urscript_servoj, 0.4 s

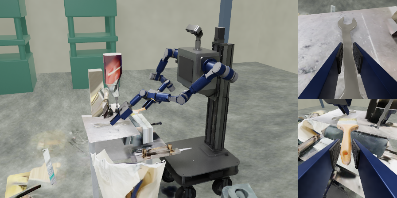R joints -81 56 9 -125 139 -64 -109, 354 -151 217, 79 37 -49, 42 -91 0, 23. L joints -120 -124 127 -43 41 54 -53, 652 -4 195, 73 -11 -68, -15 -99 -1, 20. Camera 982 1680 993, -32 -88 -34, -94 34 0
servoj([-1.4209, 0.9716, 0.1604, -2.1792, 2.4174, -1.1097, -1.9018]) # right
rq_move(187) # right
servoj([-2.0967, -2.1680, 2.2247, -0.7521, 0.7185, 0.9392, -0.9322]) # left
rq_move(197) # left

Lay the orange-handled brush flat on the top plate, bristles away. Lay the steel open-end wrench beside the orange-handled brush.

servoj([-1.3965, 0.9953, 0.1602, -2.1719, 2.4547, -1.1090, -1.9292]) # right
rq_move(255) # right
servoj([-2.1362, -2.1764, 2.2163, -0.6616, 0.7433, 0.9028, -0.9985]) # left
rq_move(255) # left
